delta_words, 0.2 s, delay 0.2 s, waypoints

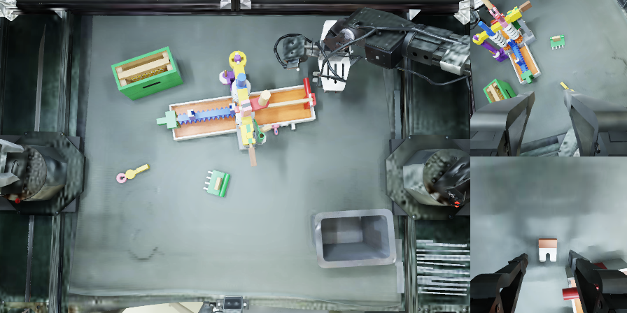R 215 684 255, 2 100 0, -5 1 -100, 52. L -315 397 21, 68 73 -1, -30 27 -92, 32. Camera 717, 0 100 7, 100 0 0

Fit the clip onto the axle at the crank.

R right 1 down 15 near 1 tipaway 0 open 1 L down 1 tipaway 0
